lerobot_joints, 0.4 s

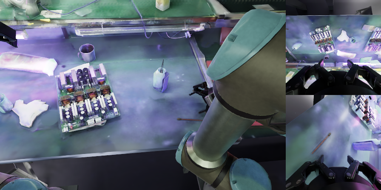R joints 48 -92 148 -141 -59 14, 389 -292 39, 29 44 -85, 77 43 48, 88. L joints 72 -128 112 -104 -83 -14, 371 363 438, 50 -2 -87, 2 100 -1, 88. Camera -106 6 801, 59 -6 -80, -9 -100 1
{"right_j1.pos": 47.6, "right_j2.pos": -91.6, "right_j3.pos": 148.2, "right_j4.pos": -141.3, "right_j5.pos": -59.1, "right_j6.pos": 13.7, "right_grip.pos": 100, "left_j1.pos": 72.2, "left_j2.pos": -127.7, "left_j3.pos": 112.2, "left_j4.pos": -104.3, "left_j5.pos": -82.7, "left_j6.pos": -14.1, "left_grip.pos": 100}

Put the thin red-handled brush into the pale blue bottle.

{"right_j1.pos": 42.9, "right_j2.pos": -96.4, "right_j3.pos": 146.5, "right_j4.pos": -124.5, "right_j5.pos": -65.3, "right_j6.pos": 36.1, "right_grip.pos": 100, "left_j1.pos": 72.2, "left_j2.pos": -127.7, "left_j3.pos": 112.2, "left_j4.pos": -104.3, "left_j5.pos": -82.7, "left_j6.pos": -14.1, "left_grip.pos": 100}
